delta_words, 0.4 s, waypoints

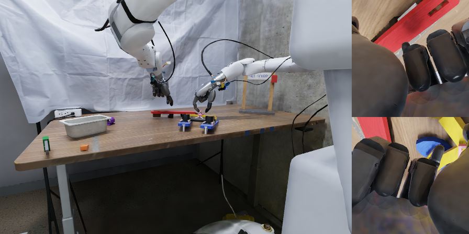R 145 170 1012, 4 99 15, 94 1 -34, 31, tips -70 -145 220, -69 -184 220, -31 -144 124, -10 -148 122, 4 -150 111. L -45 131 1018, 14 99 5, -30 0 95, 66, tips -61 124 229, -59 203 230, -23 143 133, -3 147 129, 11 154 117. Camera 228, 0 20 98, 100 0 0

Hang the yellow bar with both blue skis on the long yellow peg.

R right 1 down 28 away 3 tipaway 0 open 3i500500500 L right 0 tipaway 0 open 2t500501500m500500500
